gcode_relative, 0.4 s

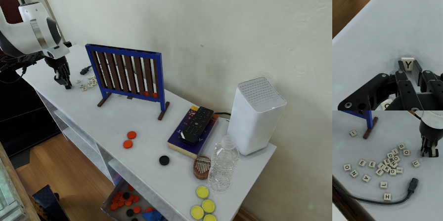R 388 297 14, 0 -1 -100, 62 79 -1, 18. Camera 181 -580 563, 49 54 -69, 71 -71 -5

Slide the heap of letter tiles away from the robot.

G91 G1 X0.0 Y-0.2 Z0.2 A0.0 B0.0 C0.0 S0.3
